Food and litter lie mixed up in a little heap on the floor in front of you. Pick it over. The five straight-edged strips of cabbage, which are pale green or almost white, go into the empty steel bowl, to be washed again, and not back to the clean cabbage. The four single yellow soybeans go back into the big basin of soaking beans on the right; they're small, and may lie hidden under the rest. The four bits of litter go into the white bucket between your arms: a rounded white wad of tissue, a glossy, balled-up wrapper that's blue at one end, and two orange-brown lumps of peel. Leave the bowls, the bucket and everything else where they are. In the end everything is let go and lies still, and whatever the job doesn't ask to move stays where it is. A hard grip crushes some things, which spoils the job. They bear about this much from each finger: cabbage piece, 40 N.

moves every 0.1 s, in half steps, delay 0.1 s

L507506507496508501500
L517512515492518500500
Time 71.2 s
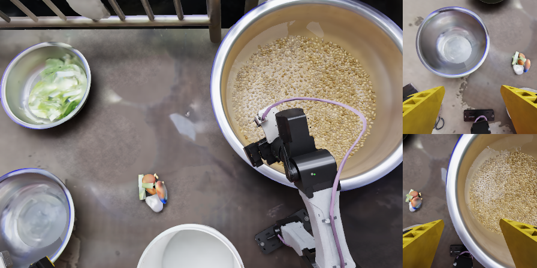C577 R528698286477588542588500548094 L372697200479589541588499548095

L537530536482542500495
L555548550471562499495
L569560564464582501491
L577562569462592503491
L579560570464598505491
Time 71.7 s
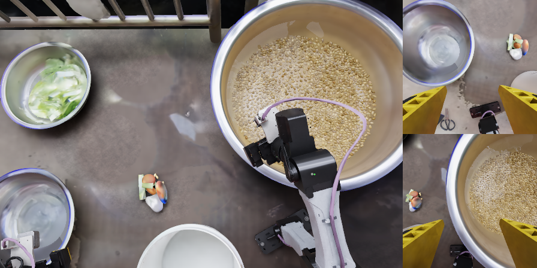C577 R528698286477588542588500548094 L382706209493595531599502516085

L579558570467600506491
L581558572469602506491
L584560573471604508491
L586564577475606507491
L588568577479608506491
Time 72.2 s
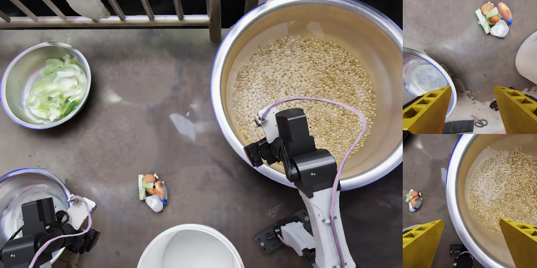C577 R528698286477588542588500548094 L399720226504599509588501452069

L591572580483610507491
L594574584487610507491
L594574586493608507491
L591572588499604506491
L576562575503590506491
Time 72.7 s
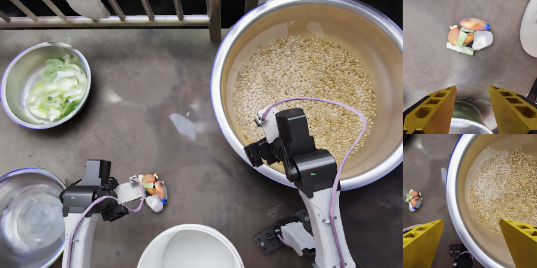C577 R528698286477588542588500548094 L419735245502600498536497407053

L562552567507576503491
L541536545505556503491
L527524533504540501491
L511514516502524502491
L505508507500514500493
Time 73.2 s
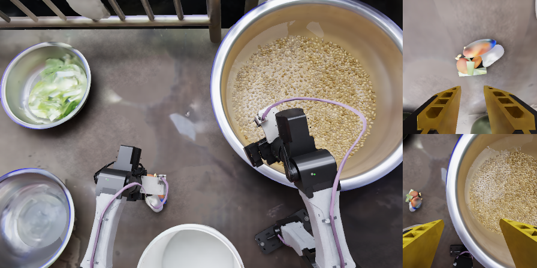C577 R528698286477588542588500548094 L430744256499600502497502400036

L502506502498508500500
L502506498496504499500
L502506498
L502506498
L501506496
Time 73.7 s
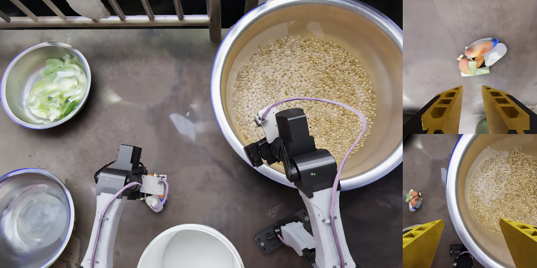C577 R528698286477588542588500548094 L430744257499600503493503400032

L501506494
L503504493
L503502495
L504500497
hold
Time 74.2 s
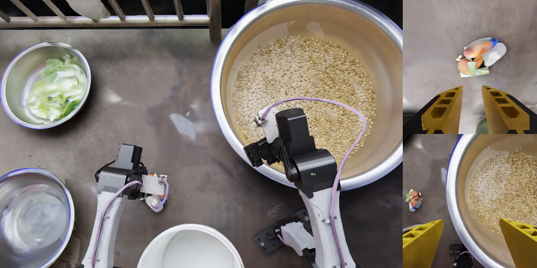C577 R528698286477588542588500548094 L430745257499600501492501400032

hold
hold
hold
hold
hold
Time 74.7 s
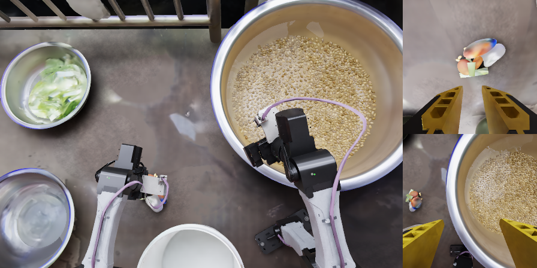C577 R528698286477588542588500548094 L430745257500600501492501400032

L498518500
L498538500500496500500
L496564501
L498572502
L500558510508498500500
L501544518512496500500
L502520522516496499500
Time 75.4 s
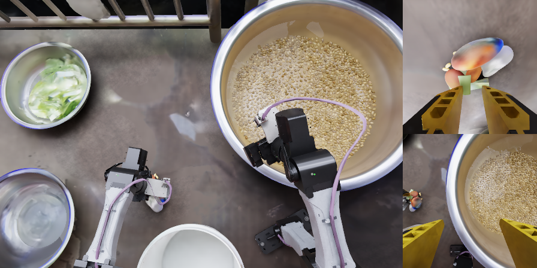C577 R528698286477588542588500548094 L430760254499600495492495400032

L499512516512496500500
L498506511510498500500
L498504509508498500500
L498502509508498500500
L498502509506498501500
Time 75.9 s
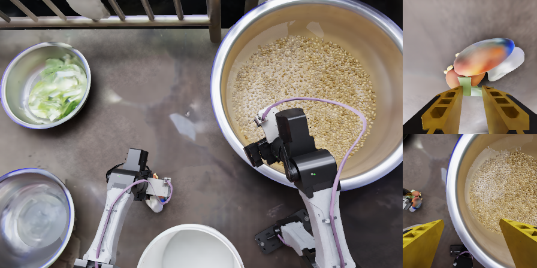C577 R528698286477588542588500548094 L430762255500600498493498400031

L497502507506498501495
L499502506506498501495
L499502504504498501491
L498502502502498502491
R485506495496496499500 L498502498500498502491
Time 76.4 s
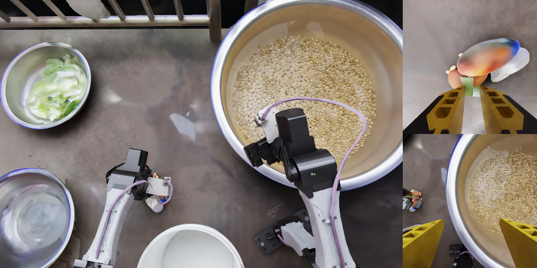C577 R528698286477588542588500548094 L431762257500600501493501400022

R470514492490492500500 L497502494498498502491
R427532482475480497495 L497502493498498502492
R392550470462472495495 L496502491496500501493
R364564459453468491491 L494492491498498500494
R358568452453470487493 L494482491500498500495
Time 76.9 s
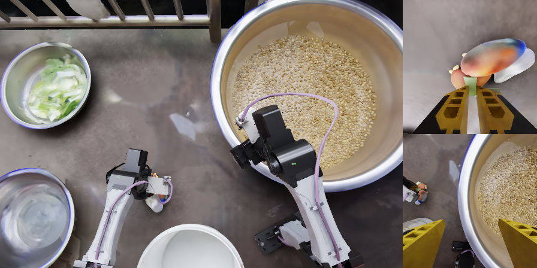C577 R515703284475593528580504559089 L431762257500600503494503400010

R356568449454476484491 L481462487504494501500
R357570448458480482494 L466440484506490501500
R360574450464488485492 L434414474510478500500
R362578449469492486494 L406394469514470499500
R362578451476496492491 L378384461516458499500
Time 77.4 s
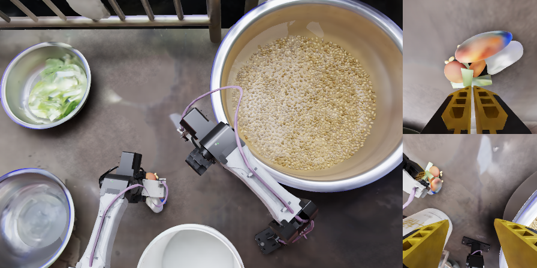C577 R484720277483599500567511573075 L425757254500600503500503400003

R357578456481500498494 L367382457518454500500
R354580461486502503494 L371396454518452500500
R348582464489504508500 L379412452516454501500
R351580468492506512500 L401428460515460501500
R355576467493508516500 L416440467513466502500
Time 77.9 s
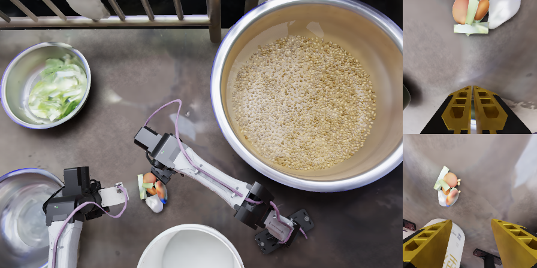C577 R455738270486599491564516575066 L399739245498599512531512406003

R377562473495508517500 L443454479511476502500
R393552476495508517500 L460462483509484502500
R423534482496508513500 L480470492509492502500
R442522487496506509500 L489472496507496503500
R465512488495506507500 L494474499507498503500
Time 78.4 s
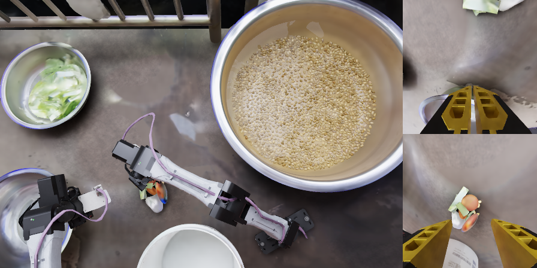C577 R435750266478597491565522573066 L390735241496599514543515411003

R482506489494504503500 L494474501507498503500
R491504487 L494474501509498502500
R495506485 L494474501509498502500
R495506487 L494474501507498503500
R495506487 L494480503507498503500
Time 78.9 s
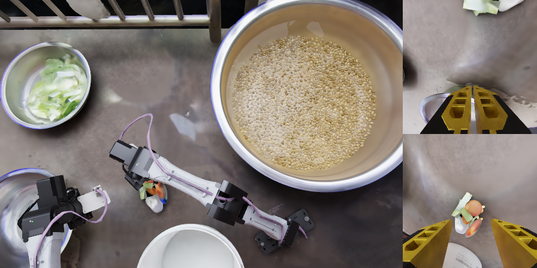C577 R432750266475596491565524572066 L390734241496599516544516411003

R497506486 L496490503
R500506488 L497494505
R503504493 L497494505
R504502497 L497496505
L499496504
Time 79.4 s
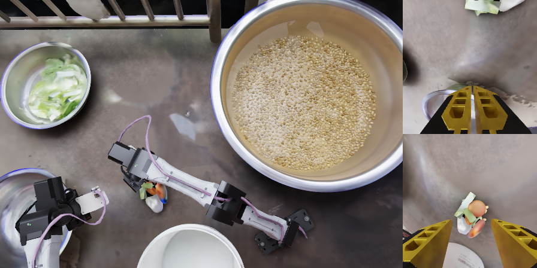C577 R431751265475596489565525571066 L389732240495598517544517412003

L499498504
L499498504
L501498504
hold
hold
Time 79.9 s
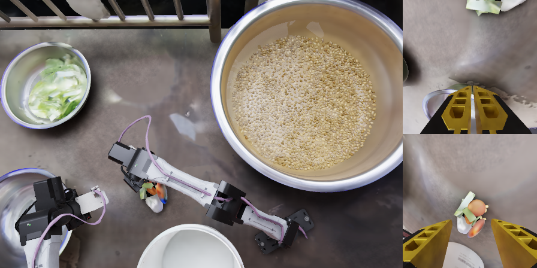C577 R431751264475596489565525571066 L389732241495598518544518412003

hold
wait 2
R506500497504486497528
R511502492507474497528
R521502482513448491515
R529504472520424488500
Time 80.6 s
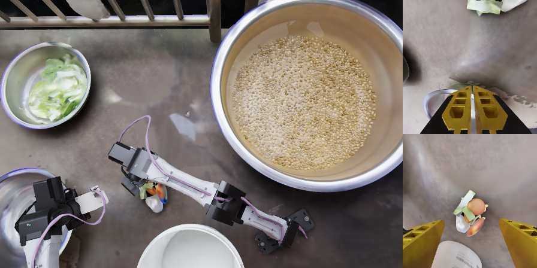C577 R432751264477597488562524575093 L389732241495598518544518412003

R537504462524406485500
R541506461526396485500
R546510463526396485500
R549510468528396484500
R544508475526406489500
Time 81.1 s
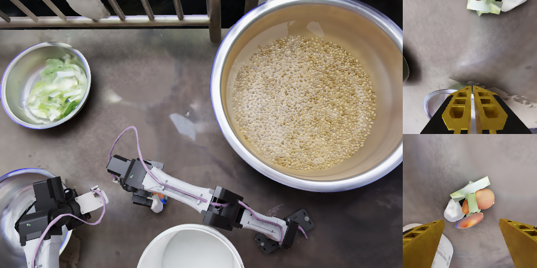C577 R438756256492599489515512598093 L389732241495598518544518412003

R533504481526414495500
R518514490521436502500
R506526501515456505500
R495526507512474508500
R490520510510484510500
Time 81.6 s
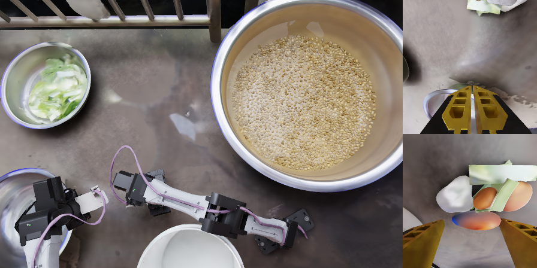C577 R445765251503600496475505597093 L389732241495598518544518412003

R487508509508490509500
R489502508508492509500
R491494506507494507500
R497492505505494505500
R498488502505494503500
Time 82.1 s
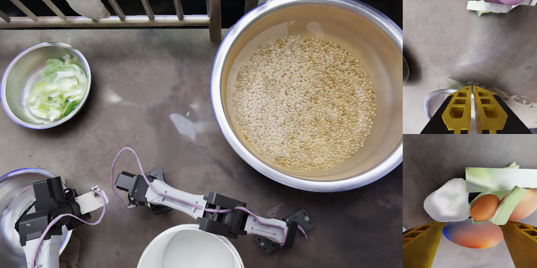C577 R444769252501600498472502596093 L389732241495598518544518412003

R498488502505494503500
R500488502505496503495
R500490502505496503495
R500488500503496504491
R498486500503496504491
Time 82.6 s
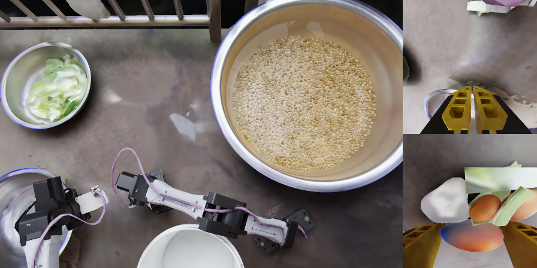C577 R444769252501600499471501596087 L389732241495598518544519412003

R496484501503498504491
R498490500500500502491
R500486500500500502491
R500480500498500500491
R502452500499500504495
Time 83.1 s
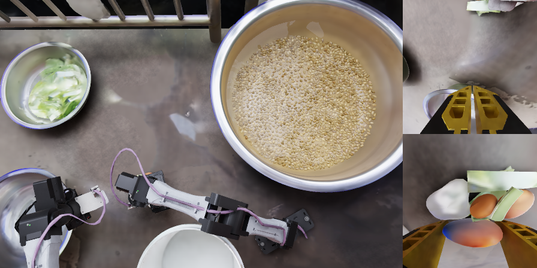C577 R444767252499600500469500595078 L389732241495598518544519412003

R502424500497502507495
R502380502498502513495
R502350502495502517506
R512330498494500522500 L513504506497492496500
R521324492492498524500 L526510509495484493500
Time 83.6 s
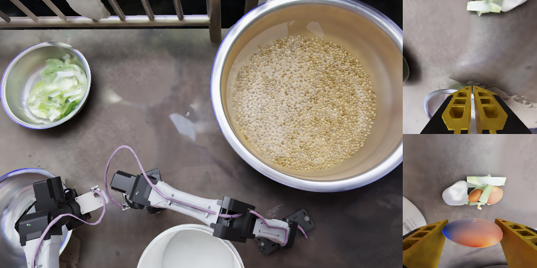C577 R442749253490599502468495595078 L389732241494598518545519412003

R534328485493496526500 L561524523487458486514
R537330481496494529500 L596546532478438480514
R540336466498488533500 L622568541471416479524
R540338455501484538500 L632580540467400478517
R544350434506476540500 L627578532468392484525
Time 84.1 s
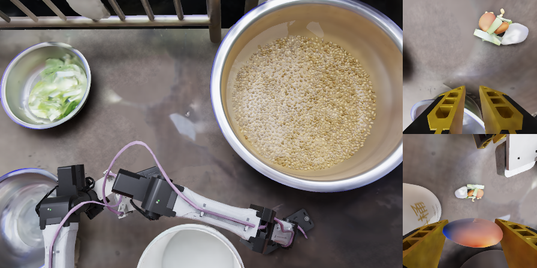C577 R447712250468595503466485593078 L405733249498599514567512427027

R544358414510470541500 L620570530473388487517
R546386389513464534500 L600562521478398492511
R546416381511462526500 L582558515480408494500
R539464397509466515500 L554550504483430497500
R529494417507472507500 L535544499483448497500
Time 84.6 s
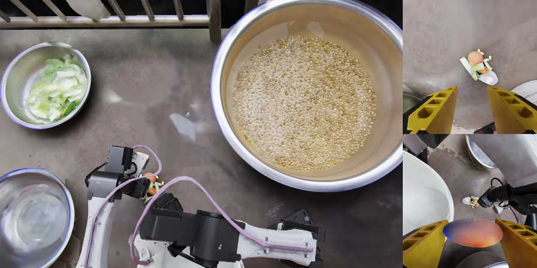C577 R460685229444583501453467582078 L429741258500600507596502473050

R512514447506482501500 L513540493484466499500
R497514466504490501500 L503536493486480501500
R483508487 L500536488486490501500
R479504498 L500536488486494501500
R478500502 L500536490488496500500
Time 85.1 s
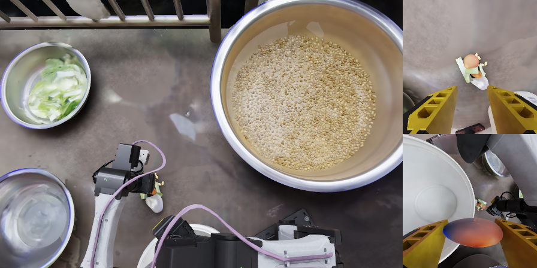C577 R466686219445583496443465574078 L432742259500600506600501490050

R480500502 L500536490488498500500
R480500502 L500534490488500500500
R482500501 L500530492490500500500
R486504501 L500518492492500502500
R490506500 L501506494
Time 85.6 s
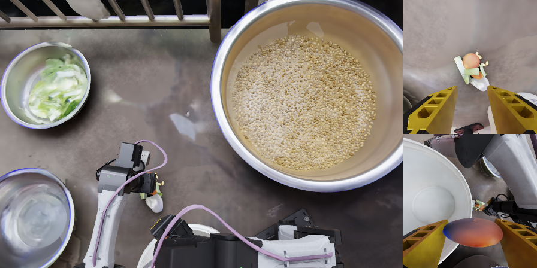C577 R464685219442582497444463574078 L432746258499600501600501492050

R492506502
R494508501
R496506501
hold
hold
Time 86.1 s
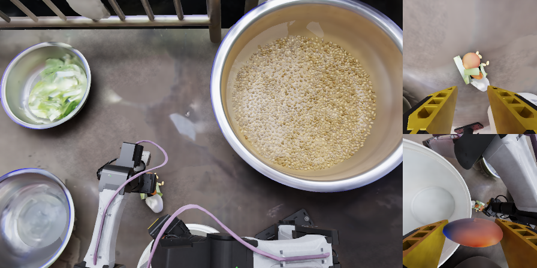C577 R463686219443582497444463574078 L432746258499600500600501492050

hold
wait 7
R509506486501496496500 L500516498502496500500
R517514470502490491500 L499536496502490498500
R534554443504482477500 L500556498502488500500
R549592425507474462500 L501556514510490498500
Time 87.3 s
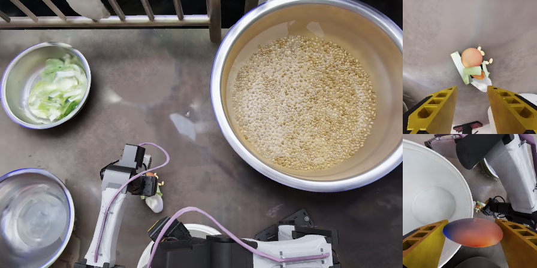C577 R463687217444583496442464573078 L431753255498600494600501494050

R556634430512476447500 L505542526516492497500
R556648444514480444500 L503530528518496497500
R552660461516486446500 L506512529520498496500
R543670469514490448500 L505506526518498499500
R532672473512492459500 L503502524514498499500
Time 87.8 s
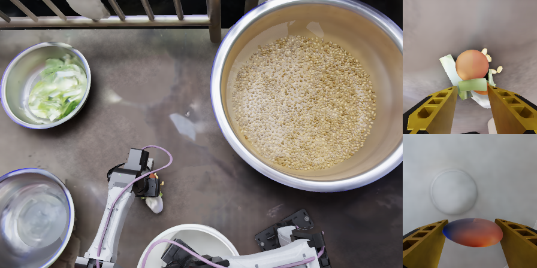C577 R473714204476597495422484561078 L432763254500600494600500498050

R524670475508494468500 L500498522512500500500
R518660478506496478500 L500498518510500500500
R512652477504498487500 L499498515508500500500
R506628480501500494500 L498498511506500501495
R501608484499500496500 L496496509504500501495
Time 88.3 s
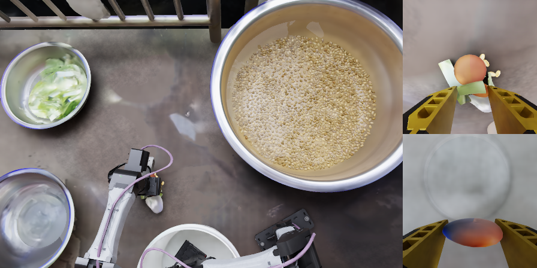C577 R480748200499600500418499558078 L432764256500600498600499498049

R495572487 L497496507504500501491
R496552489 L495498505502500502491
R502528489 L494498503502500502491
R507516493 L494498501500500502491
R511510496 L494496501500500502495
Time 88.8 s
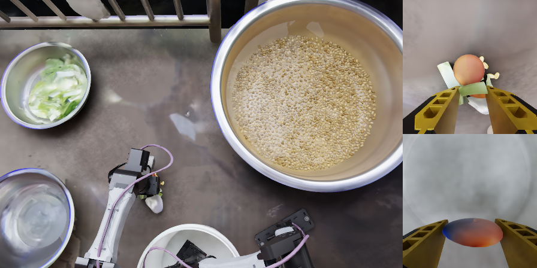C577 R478760198497600499419498559078 L433764257501600499600499498041

R516510499503498493500 L496496501500500502495
R518510499502498491500 L496496501500500502495
R518510500502498491516 L496496501500500502506
R515506501501498494516 L496496501
R513502504501498494511 L496496501
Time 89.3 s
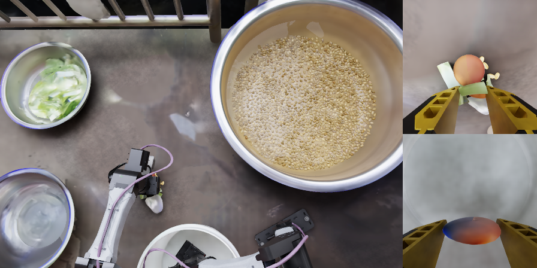C577 R478761198498600500419498558088 L433764257501600499600499498041

R509500502 L496496501
R506500501 L498496500
L498496500
R498480500499502504500 L496488503504500499500
R496460499498506511500 L496478501
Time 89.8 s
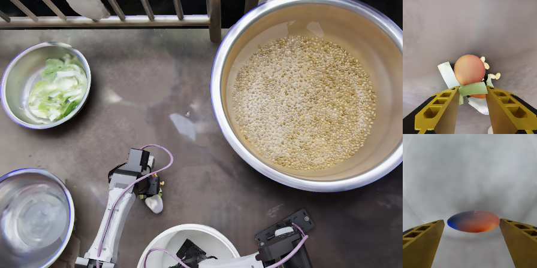C577 R480762198500600500419500558093 L432764257500600500600500498041

R488406500495516525500 L485458495508496498500
R478354502492524540500 L473442487509494496500
R465310507486534554500 L448424473511488494500
R461294512483540560500 L428416463513482493500
R464302523480548557500 L410422454511478494500
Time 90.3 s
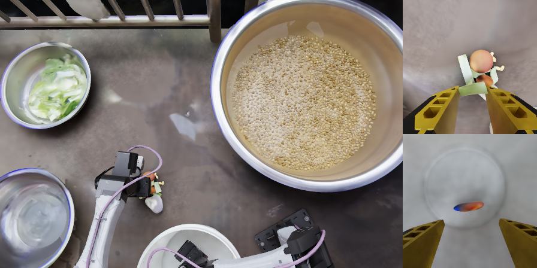C577 R478742198482598495425490566093 L424754255498600506600501504041

R465308531476554556500 L405430449509476492500
R459312549470566553500 L420450456507480493500
R454312558462576554500 L439466461505486493500
R447332575454586546500 L468482474503492493500
R446354588446592539500 L486492482500498492500
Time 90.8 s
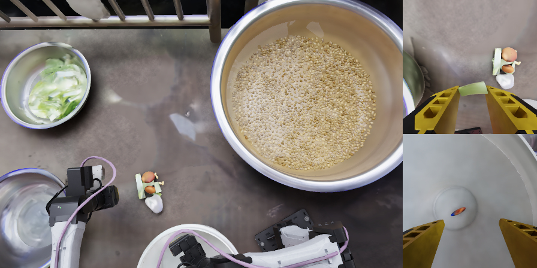C577 R470707204450586492458484589093 L403739247496599514597501522041

R444396601442598526500 L504502491500502492500
R439434604438598516500 L513506495498504492500
R437484606434596505495 L518508497498504492500
R437510608433594499495 L518506500500504492500
R440540611433592493491 L518506500500504492500
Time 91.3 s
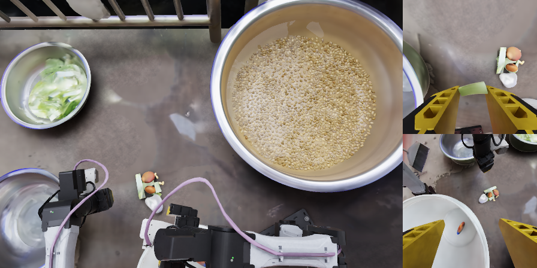C577 R460695226441581502520513597090 L400738245496599514597501524041

R438556610435592488491 L518506500500504492500
R439582606440586483491 L516504501501504494500
R438598602445580478492 L515502503501504494500
R440610591453570477491 L511500504
R438614588459564477493 L507500505
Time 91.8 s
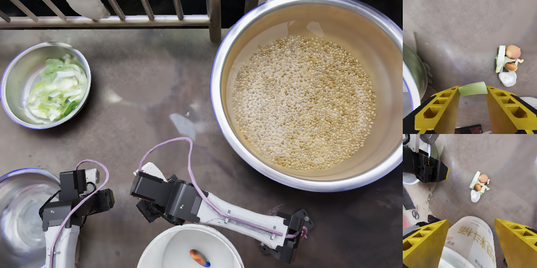C577 R450716248460591499572533561075 L401739245498599513597499524041

R436618578470556479492 L503500504
R433618572480550479494
R434604560491536483500
R437590551500528488500
R453556540505518495500
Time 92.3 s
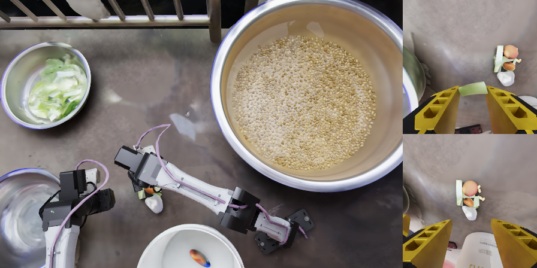C577 R438745261478597490592524530065 L402738245499599514597498523041

R463530532510512498500
R478504523510508500500
R483492518509506504500
R491490514509504502500
R492492512507504503500
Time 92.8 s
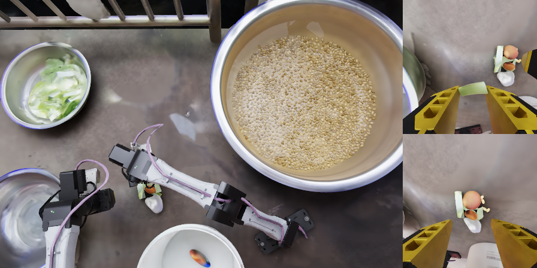C577 R434752264481598492595521525065 L402738245499599514597498523041

R492492512507502503500
R490492512507502505500
R490492512507502505500
R489494508505502503500
R491494506
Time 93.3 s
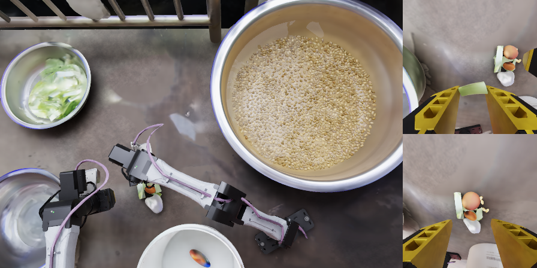C577 R434751265481598493595520524065 L402738245499599514597498523041

R494496503
R500504500
R502506500
R502506498
R502506498
R502506498
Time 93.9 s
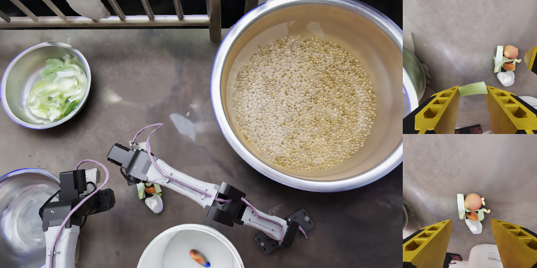C577 R433750265479598495595521524065 L402738245499599514597498523041

R502504500
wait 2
R506502497502484498495
R509502494506468497495
R517502491509440494491 L484492493502494500500
R522502488513418491491 L467484486504490501500
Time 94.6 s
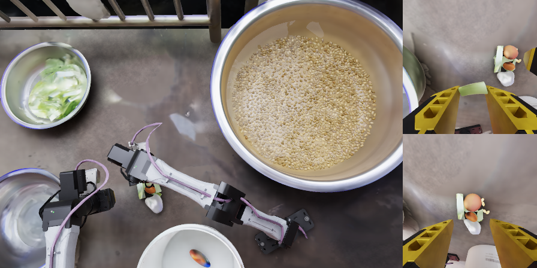C577 R433751265480598494593520531060 L402738245499599514597498523041

R528502484514400489491 L423466468511478502500
R530502484516388489491 L380448450515466501500
R534500485517384491491 L347448434515456503500
R534502485517380491491 L337458428515452503500
R536510487514386489491 L349506423502456500500
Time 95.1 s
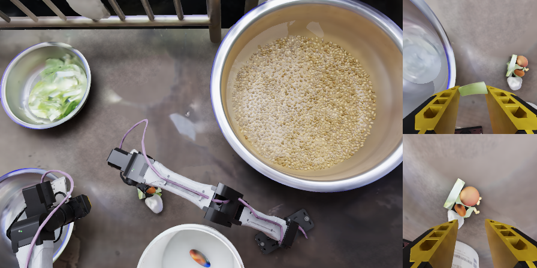C577 R437753263490599494561511578043 L382730239493597522591497542041

R536508487514390489491 L357546426493460495500
R530518488513402493491 L373592433484466489500
R525526491512412498491 L384628439477472486500
R510526498511436506494 L402656446472480481500
R493524505509456513500 L412660448472484481500
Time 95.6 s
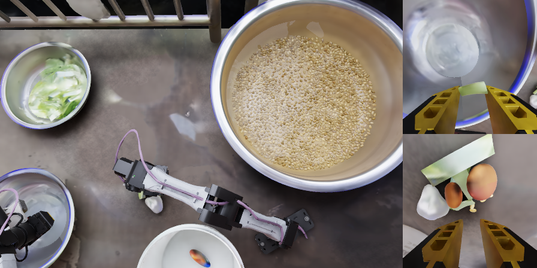C577 R446765259506600496508504600027 L353739224490599514575498566041

R483514509507474517500 L430636456479490486500
R479506508507484517500 L444616464484494489500
R481496508505490515500 L462584475488498492500
R483500505504494511500 L478566480491500494500
R485500505504494509500 L487542486493500495500
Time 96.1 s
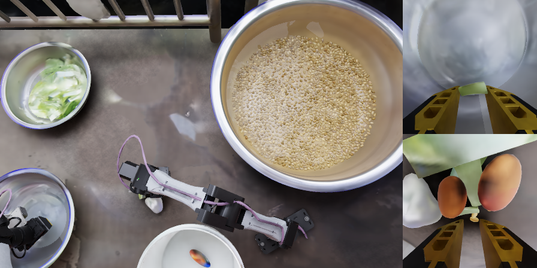C577 R446771259505600498495502600026 L340761218499600503571499571041

R485500505502496510500 L494528489493500497500
R485500505502496510500 L498522488493500497520
R485500505502496510500 L498522488493498497520
R485500505502496510500 L498522488493498497513
R485500505502496510500 L500522488493498497500
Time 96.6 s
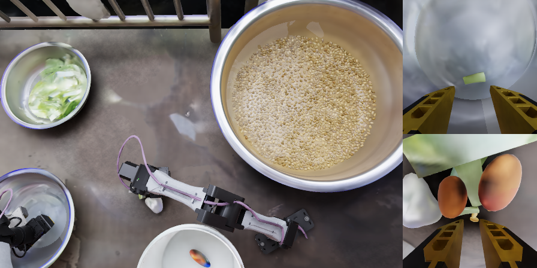C577 R446771259505600499495502600026 L339763218498600502571499570059

R485500505502496510500 L500518488495498497500
R485500505502496510500 L500512490
R485500505502496510495 L507488495500492500500
R485500505502496510495 L516468499504488501500
R487502505502496510491 L545420512511478504500
